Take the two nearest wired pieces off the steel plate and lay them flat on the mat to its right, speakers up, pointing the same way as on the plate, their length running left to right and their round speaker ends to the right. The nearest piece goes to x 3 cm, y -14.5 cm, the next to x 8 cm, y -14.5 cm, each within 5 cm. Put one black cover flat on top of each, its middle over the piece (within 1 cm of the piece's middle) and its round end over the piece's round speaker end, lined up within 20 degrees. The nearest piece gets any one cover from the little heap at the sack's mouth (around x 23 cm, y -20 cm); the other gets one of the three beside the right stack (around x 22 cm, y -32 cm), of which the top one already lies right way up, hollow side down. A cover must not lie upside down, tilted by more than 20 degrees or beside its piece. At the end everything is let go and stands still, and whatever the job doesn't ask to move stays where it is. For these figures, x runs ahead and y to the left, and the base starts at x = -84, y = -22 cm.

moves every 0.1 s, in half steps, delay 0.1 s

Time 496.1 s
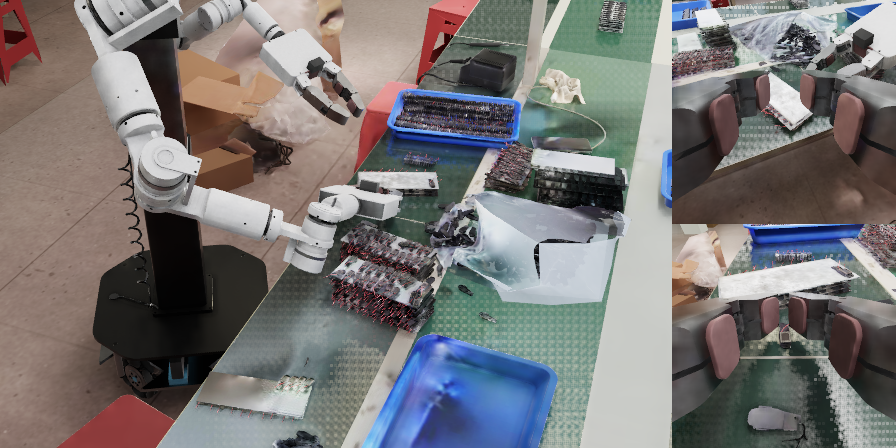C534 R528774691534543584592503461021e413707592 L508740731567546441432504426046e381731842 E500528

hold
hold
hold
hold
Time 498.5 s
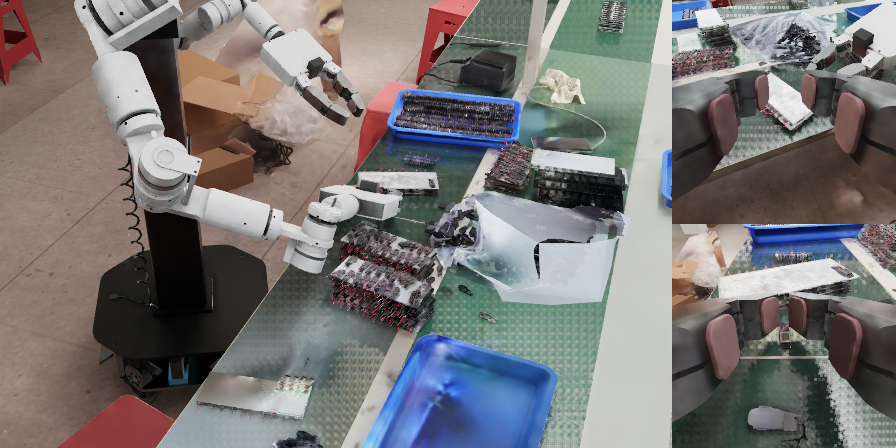C534 R528774691534543584592503461021e413707592 L508740731567546441432504426047e381731842 E500528

hold
hold
hold
hold
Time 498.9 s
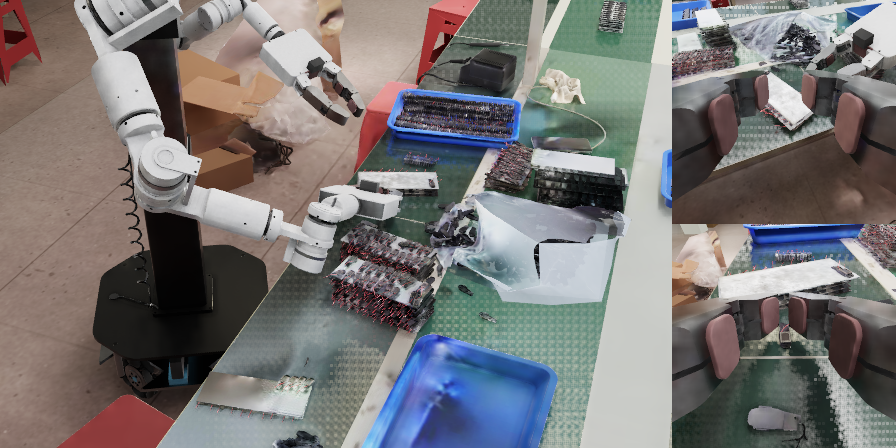C534 R528774691534543584592503461021e413707592 L508740731567546441432504426048e381731842 E500528

hold
hold
hold
hold
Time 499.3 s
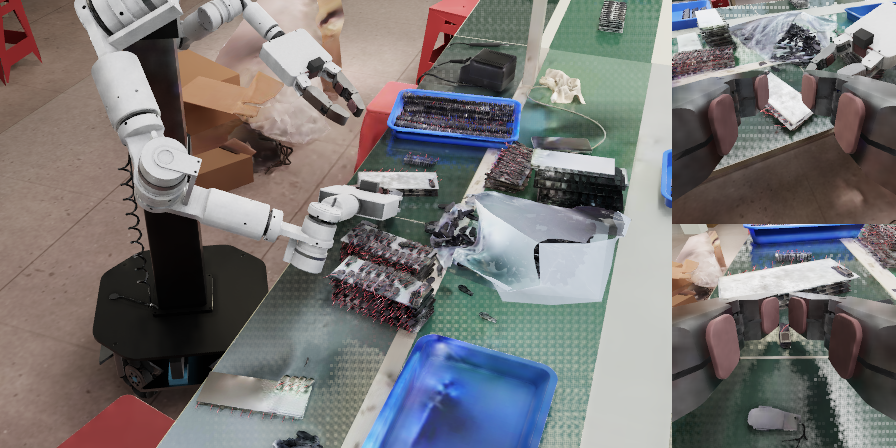C534 R528774691534543584592503461021e413707592 L508740731567546441432504426047e381731842 E500528

hold
hold
hold
hold
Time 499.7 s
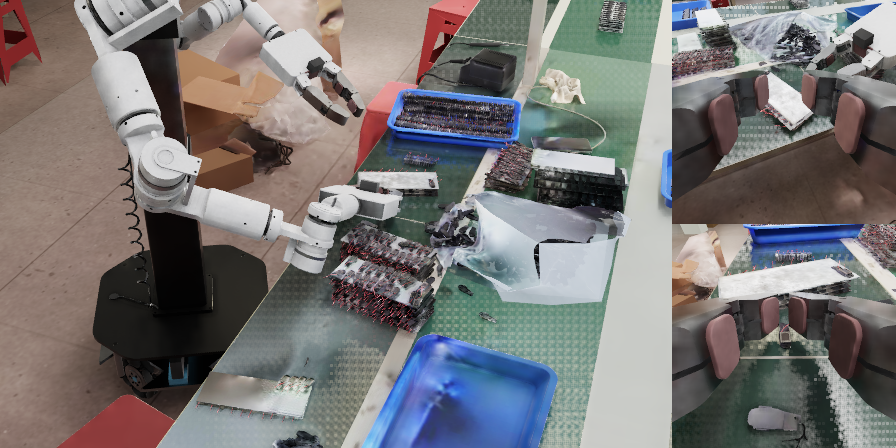C534 R528774691534543584592503461021e413707592 L508740731567546441432504426047e381731842 E500528

hold
hold
hold
hold
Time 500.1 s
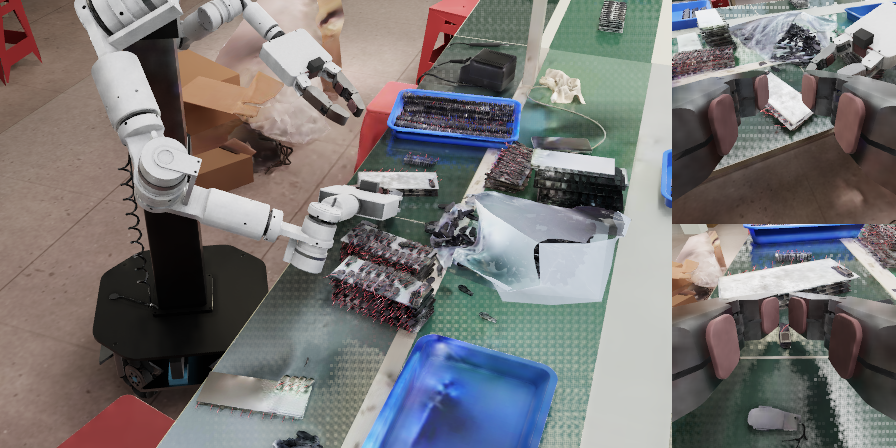C534 R528774691534543584592503461021e413707592 L508740731567546441432504426047e381731842 E500528

hold
hold
hold
hold
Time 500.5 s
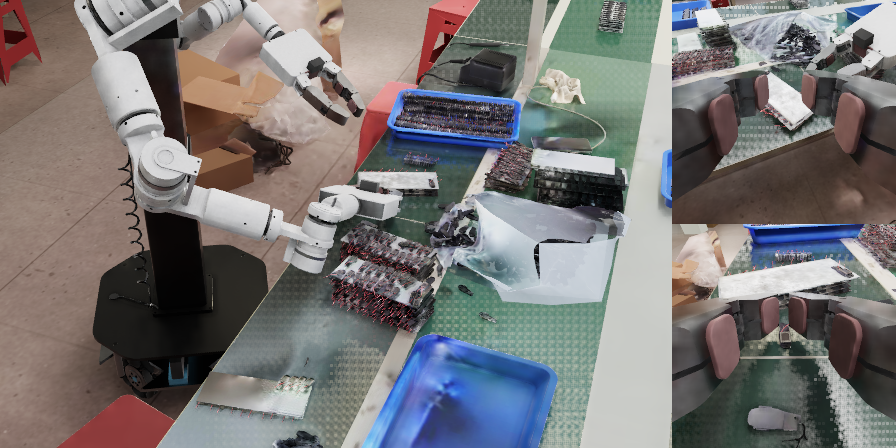C534 R528774691534543584592503461021e413707592 L508740731567546441432504426047e381731842 E500528

hold
hold
hold
hold
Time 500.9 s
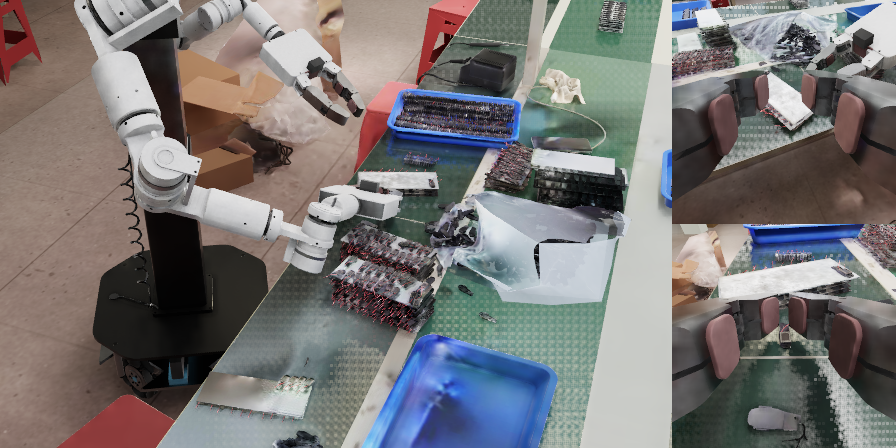C534 R528774691534543584592503461021e413707592 L508740731567546441432504426046e381731842 E500528

hold
hold
hold
hold
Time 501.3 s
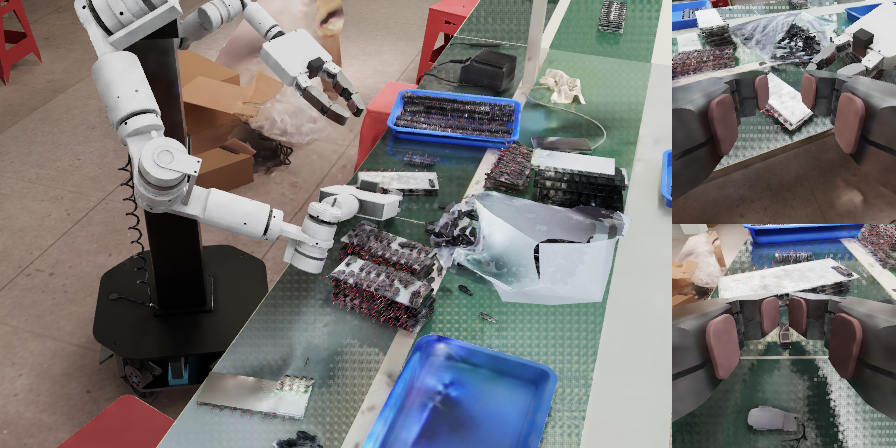C534 R528774691534543584592503461021e413707592 L508740731567546441432504426046e381731842 E500528

hold
hold
hold
hold
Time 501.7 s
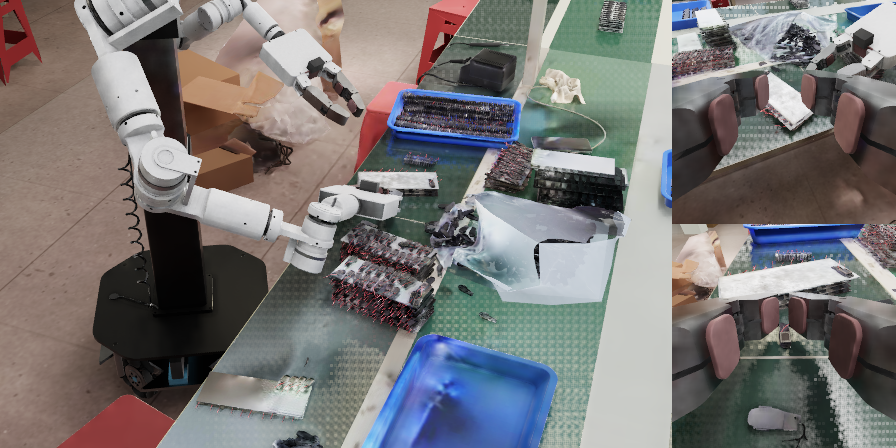C534 R528774691534543584592503461021e413707592 L508740731567546441432504426046e381731842 E500528

hold
hold
hold
hold
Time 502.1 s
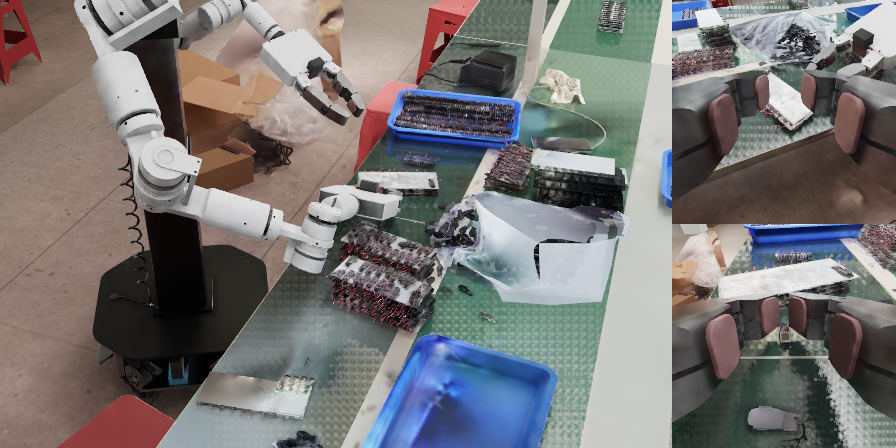C534 R528774691534543584592503461021e413707592 L508740731567546441432504426045e381731842 E500528

hold
hold
hold
hold
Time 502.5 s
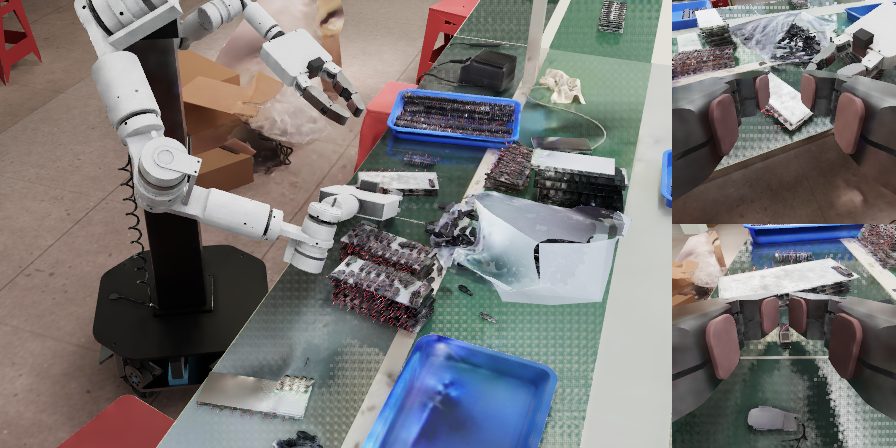C534 R528774691534543584592503461021e413707592 L508740731567546441432504426045e381731842 E500528

hold
hold
hold
hold
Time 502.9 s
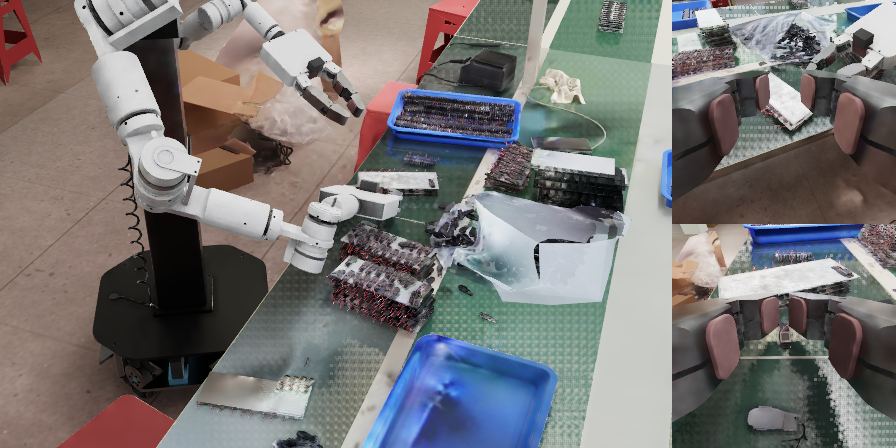C534 R528774691534543584592503461021e413707592 L508740731567546441432504426045e381731842 E500528

hold
hold
hold
hold
